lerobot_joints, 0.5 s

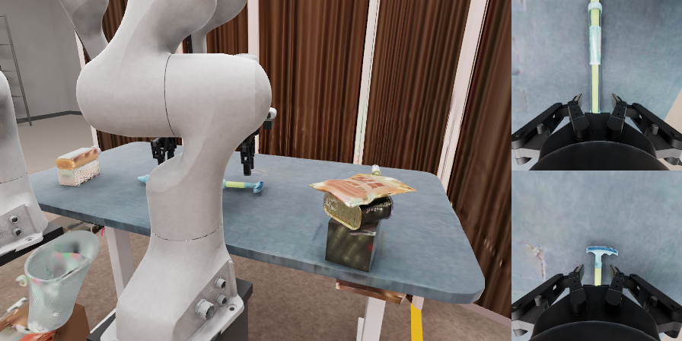R joints 23 15 -8 -137 1 153 43, 487 -128 75, 1 -3 -100, -96 -28 -1, 52. L joints -23 5 6 -152 2 157 12, 408 129 81, 2 1 -100, -97 -26 -2, 60. Camera -355 -527 393, 86 38 -33, 41 -91 0
{"right_j1.pos": 22.6, "right_j2.pos": 15.2, "right_j3.pos": -8.0, "right_j4.pos": -137.5, "right_j5.pos": 1.1, "right_j6.pos": 152.8, "right_j7.pos": 43.1, "right_grip.pos": 62, "left_j1.pos": -22.9, "left_j2.pos": 4.5, "left_j3.pos": 5.8, "left_j4.pos": -152.2, "left_j5.pos": 1.7, "left_j6.pos": 157.5, "left_j7.pos": 11.6, "left_grip.pos": 70}

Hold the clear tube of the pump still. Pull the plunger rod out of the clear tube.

{"right_j1.pos": 21.6, "right_j2.pos": 14.9, "right_j3.pos": -6.9, "right_j4.pos": -138.4, "right_j5.pos": 4.4, "right_j6.pos": 153.0, "right_j7.pos": 41.4, "right_grip.pos": 62, "left_j1.pos": -22.5, "left_j2.pos": 7.2, "left_j3.pos": 5.3, "left_j4.pos": -150.1, "left_j5.pos": -1.2, "left_j6.pos": 157.1, "left_j7.pos": 14.6, "left_grip.pos": 70}
